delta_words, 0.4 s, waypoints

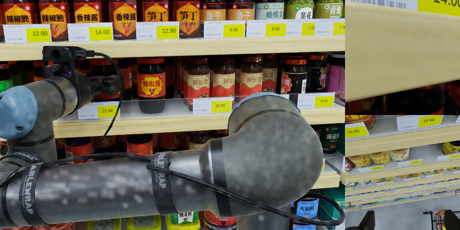R 996 359 733, 0 87 49, 100 2 -2, 88. L -157 150 813, 33 -2 95, 95 -1 -33, 76. Camera 236, 0 29 96, 100 1 0

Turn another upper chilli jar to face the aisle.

L left 1 up 2 ccw 18 open 1
